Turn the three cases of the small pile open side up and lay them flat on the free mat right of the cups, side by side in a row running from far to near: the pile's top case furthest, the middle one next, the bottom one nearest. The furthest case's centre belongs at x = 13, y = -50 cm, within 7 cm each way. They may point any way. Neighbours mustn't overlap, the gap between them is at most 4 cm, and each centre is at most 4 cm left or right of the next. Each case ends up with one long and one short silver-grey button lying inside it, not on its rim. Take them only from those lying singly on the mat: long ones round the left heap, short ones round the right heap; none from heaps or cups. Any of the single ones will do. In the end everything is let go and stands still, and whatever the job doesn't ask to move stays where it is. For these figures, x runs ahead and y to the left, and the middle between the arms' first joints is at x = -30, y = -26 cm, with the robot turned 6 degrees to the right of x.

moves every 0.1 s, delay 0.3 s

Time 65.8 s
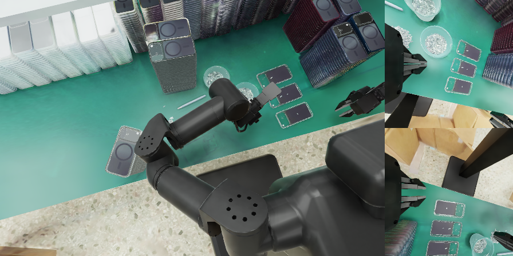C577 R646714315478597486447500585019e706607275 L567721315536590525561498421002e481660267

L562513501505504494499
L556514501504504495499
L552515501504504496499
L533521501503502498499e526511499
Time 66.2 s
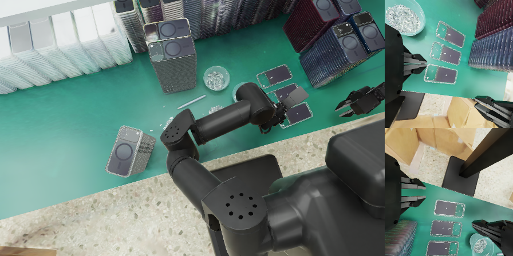C577 R646714315478597486447500585019e706607275 L594725317545584530556499417002e496667273

L517527499e516510494
L505524500
L501515501
L498507502
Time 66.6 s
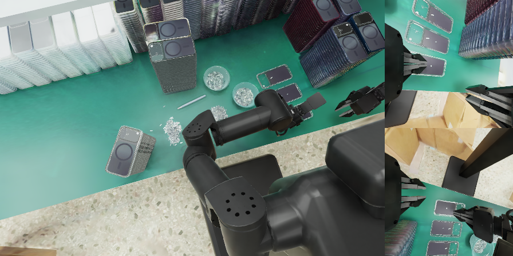C577 R646714315478597486447500585019e706607275 L609732317550581531553500415002e507671274

L498502502
L499500502
L498500502
L499499502
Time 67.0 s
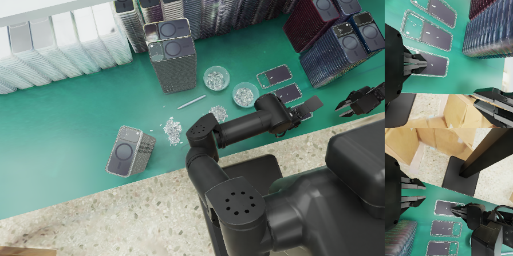C577 R646714315478597486447500585019e706607275 L610738317549581531553500415002e509673273

L499499502
L499499502
L499499502
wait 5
L500500500500501499514
L500500500500501499514
L500501499500500500510
hold
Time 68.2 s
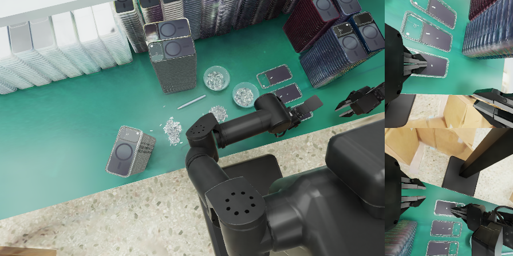C577 R646714315478597486447500585019e706607275 L610737317550581531553500415003e509673273

L501501498
hold
hold
L498491499
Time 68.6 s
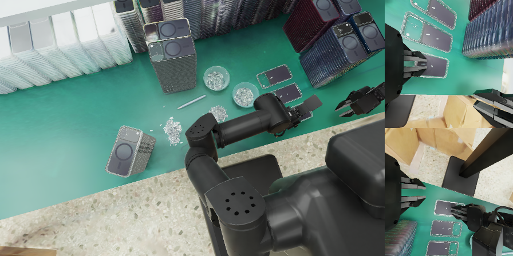C577 R646714315478597486447500585019e706607275 L610737317550581531553500415014e509672273

L496481499
L477474500498496502500
L459473499495492505500
L446480498493490506500
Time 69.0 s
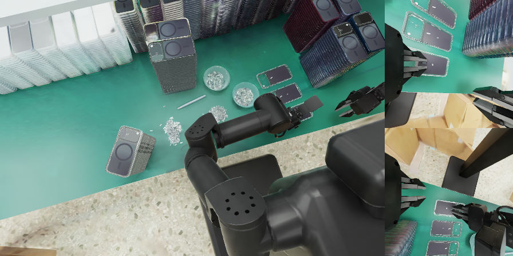C577 R646714315478597486447500585019e706607275 L609734316550581530553499415014e506672272

L442486496492489506500
L437492496492487507500
L438492495492487507500
L437496494491488508500
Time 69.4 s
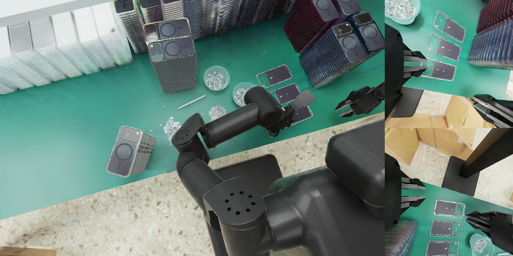C577 R646714315478597486447500585019e706607275 L588727313538589527564496423014e498671269

L437498495491488508500
L436502495492487508500e464479491
L435504496492488508500e464476490
L435507494492489509500
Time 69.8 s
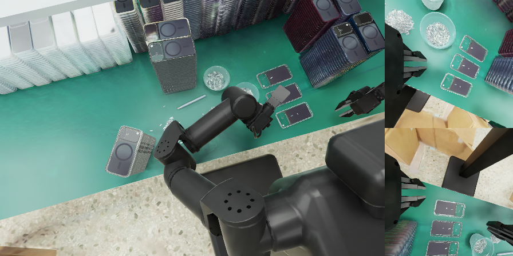C577 R646714315478597486447500585019e706607275 L563725309524595520577494436014e486668263

L436510494492488508500
L442510494492489507500
L447508496493490507500
L458506497495492506500e485483496
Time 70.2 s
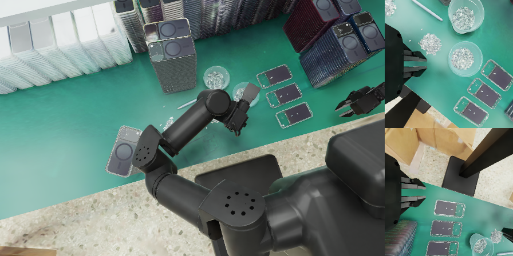C577 R646714315478597486447500585019e706607275 L540727307512599512586496449014e475661259

L465506497495494505500e488484498
L476503498497496503500
L484502499498497502500
L492501500
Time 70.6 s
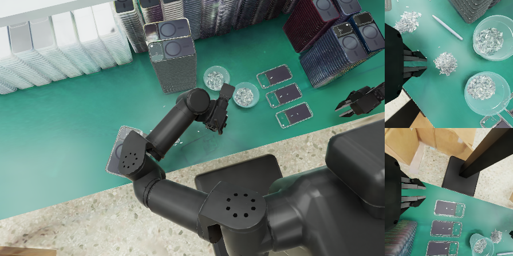C577 R646714315478597486447500585019e706607275 L521730304502600503592499461014e468656255

L496500501
L498499501
hold
hold
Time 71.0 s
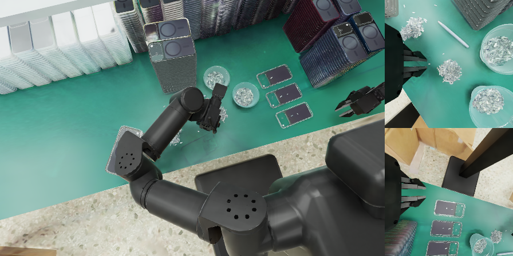C577 R646714315478597486447500585019e706607275 L515731304500600500593500464014e467654254

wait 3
L501507501
L502513502
L504517500
L504518501
L503515500
L503510500e500498503
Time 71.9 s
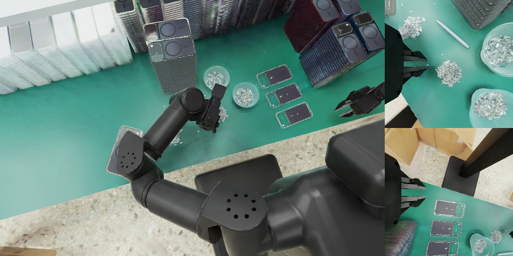C577 R646714315478597486447500585019e706607275 L515735305499600500593501464014e468655255

L502507500e498495504
L499505501
L500502500
hold
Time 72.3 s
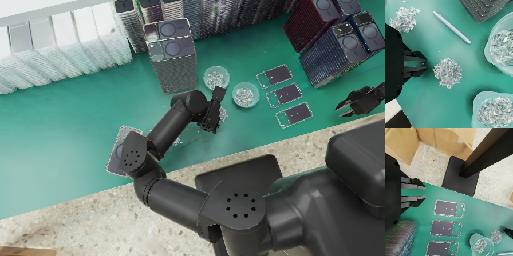C577 R646714315478597486447500585019e706607275 L516740305500600500593500464014e469656255

hold
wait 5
L500502500500500500486
L500502500500500500486
L501501498500500500494
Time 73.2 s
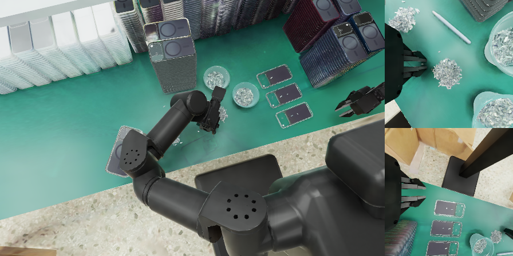C577 R646714315478597486447500585019e706607275 L516740305500600500593500464015e469656256

L501500499
hold
hold
hold
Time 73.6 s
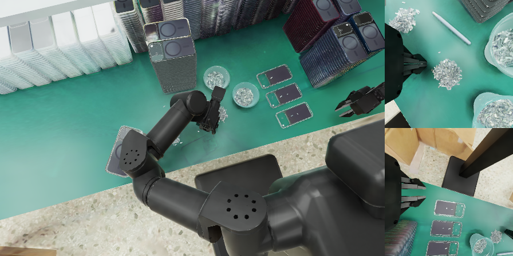C577 R646714315478597486447500585019e706607275 L515740305499600500593501464002e468655256

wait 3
L502489501
L504479503
L514465515503502498499
L525456523505503497499
L540462534510506494499
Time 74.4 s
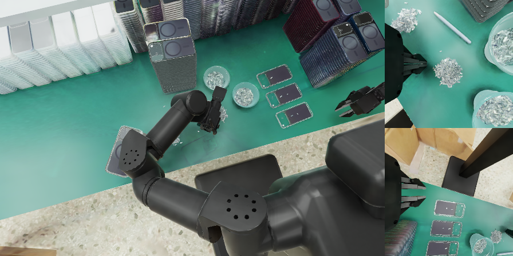C577 R646714315478597486447500585019e706607275 L517736305500600500593500464002e469654257

L549474540513508492499
L553479540512509492499
L553479541512509492499
L553482542513508492499
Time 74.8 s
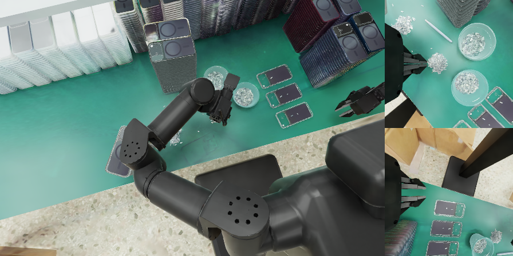C577 R646714315478597486447500585019e706607275 L529724314506599509591498458002e471652263

L554485542513508491499
L555492541512508491499
L554497541512508492499
L554503539512508492499
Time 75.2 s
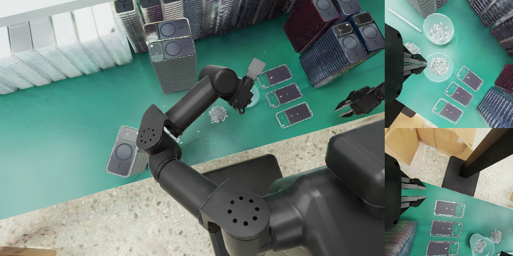C577 R646714315478597486447500585019e706607275 L551717331520595525584496446002e481655273

L554509538511508492499
L552514536510508493499
L551516536511508494499
L542523530509506495499
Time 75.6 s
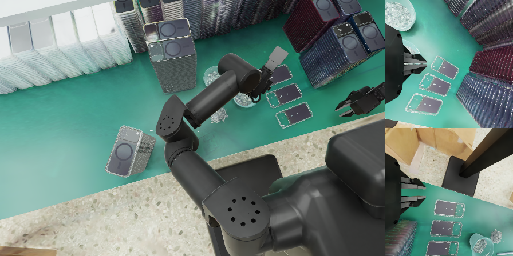C577 R646714315478597486447500585019e706607275 L574716349536585538577496436002e494657280

L533530523507505496499
L517535513503503498499
L506537503
L500527501
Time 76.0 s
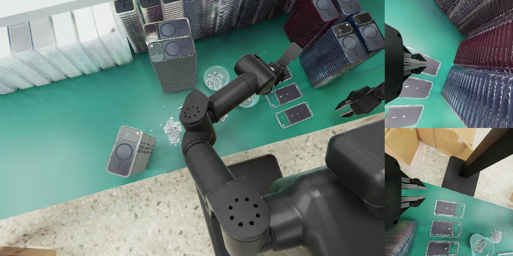C577 R646714315478597486447500585019e706607275 L594724363549574546569500428002e507659285

L501518499
L501508500
L500503500
hold
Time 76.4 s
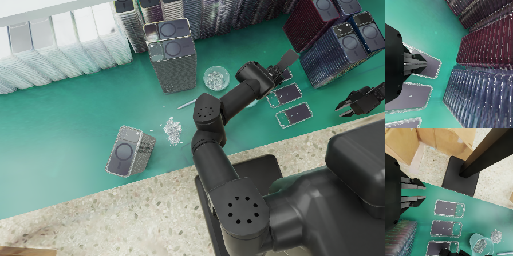C577 R646714315478597486447500585019e706607275 L597736365550573546568500427002e514662285

hold
hold
L501499501501500500519
L501499500501500500519
L500500499500500500514
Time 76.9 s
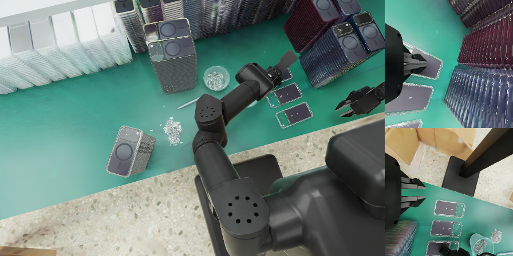C577 R646714315478597486447500585019e706607275 L597737365550573546568500427002e515662285

hold
hold
hold
hold
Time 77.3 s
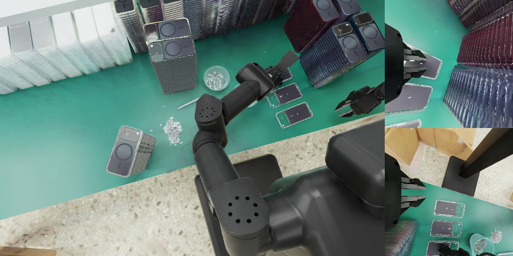C577 R646714315478597486447500585019e706607275 L597737365550573546568500427019e515662285

L499491499
L497482499
L487465497500501501500
L479455491499502502500
L468456484499504504500
L461463477497506506500
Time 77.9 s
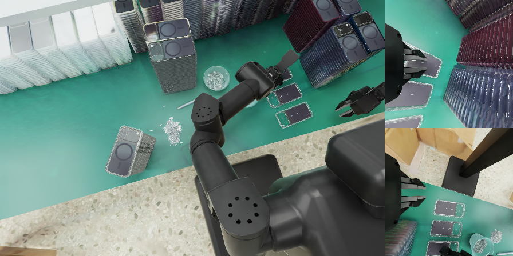C577 R646714315478597486447500585019e706607275 L596733363550574545568499426020e511661285

L456469474496507507500
L457469475496507507500e464481491
L460472477497506507500e470484491
L466474480497505505500
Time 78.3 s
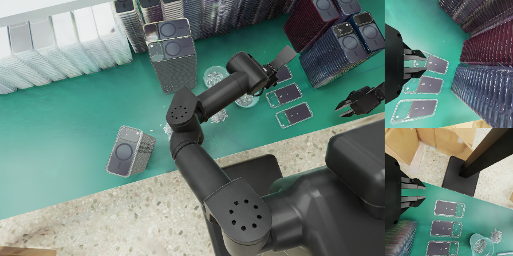C577 R646714315478597486447500585019e706607275 L579717352547581536561500421020e493652284

L472479483498504504500
L477483488499503504500
L485488491499503503500
L490491496
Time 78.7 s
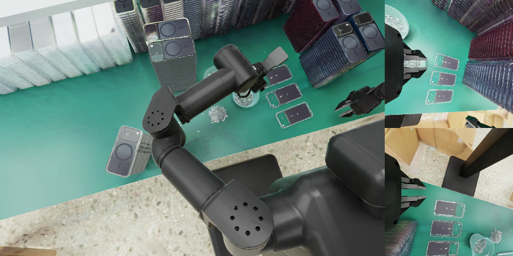C577 R646714315478597486447500585019e706607275 L566709343542586528555500417020e483646281

L495495499
L499498500
L500498501
L500498502
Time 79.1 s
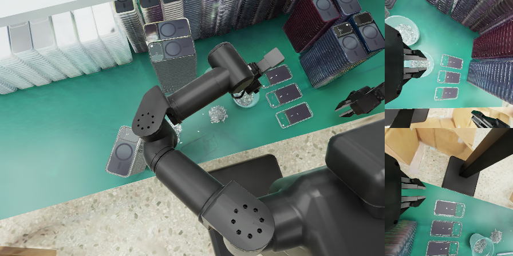C577 R646714315478597486447500585019e706607275 L560705339540588525553500415020e478642279

L500498502
L500498502
L500498501
hold
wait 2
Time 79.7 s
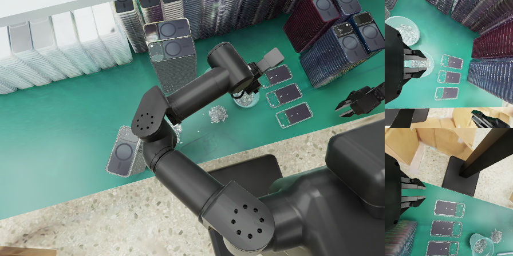C577 R646714315478597486447500585019e706607275 L560705339540588525553500415020e478642279

hold
hold
hold
hold
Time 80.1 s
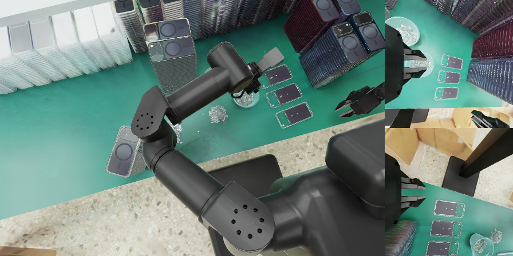C577 R646714315478597486447500585019e706607275 L560704340540588525553501415020e478642279

hold
hold
hold
hold
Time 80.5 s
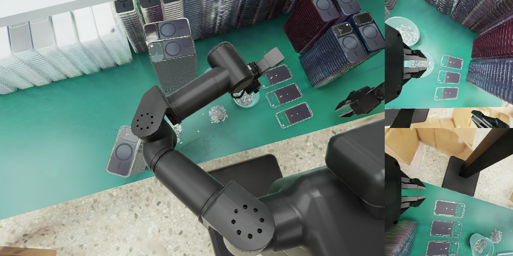C577 R646714315478597486447500585019e706607275 L560704339540588525553501415020e478642279

hold
hold
hold
hold
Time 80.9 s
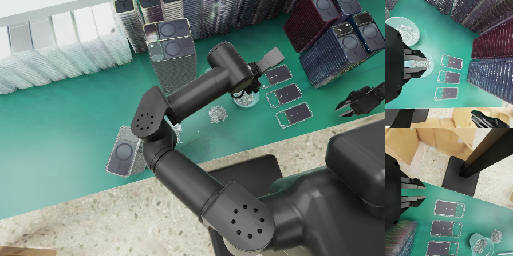C577 R646714315478597486447500585019e706607275 L560704339540588525553501415020e478642279

done
